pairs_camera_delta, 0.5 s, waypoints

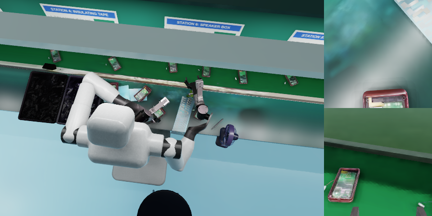R 197 -190 1311, -15 -86 49, 99 -16 3, 71. L -42 51 1342, 27 0 96, 64 75 -18, 58. Camera 1336, -1 -23 -97

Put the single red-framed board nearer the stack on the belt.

L: position x=+8 y=-79 z=-17 rotation rx=+0.1 ry=-0.8 rz=-6.0 grip=-40
